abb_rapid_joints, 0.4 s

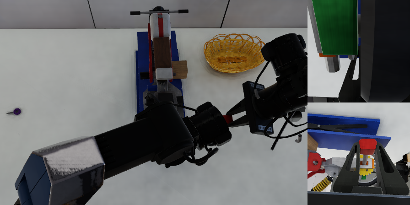R joints 18 107 -84 55 29 106, 283 -156 119, 3 50 -87, -100 -6 -7, 22. L joints -63 129 -118 70 19 -65, 236 -9 84, 34 2 -94, 7 -100 0, 22. Camera 37 12 684, 45 1 -89, 2 -100 0
T_ROB_R: MoveAbsJ [17.6,106.8,-83.5,54.7,28.9,105.9], vmax, fine, tool0;
T_ROB_R: g_MoveTo 21.9;
T_ROB_L: MoveAbsJ [-62.9,129.5,-118.1,70.3,19.4,-65.4], vmax, fine, tool0;
T_ROB_L: g_MoveTo 21.9;

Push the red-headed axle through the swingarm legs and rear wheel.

T_ROB_R: MoveAbsJ [21.0,107.3,-84.0,52.9,28.4,109.8], vmax, fine, tool0;
T_ROB_R: g_MoveTo 15.2;
T_ROB_L: g_MoveTo 0.0;
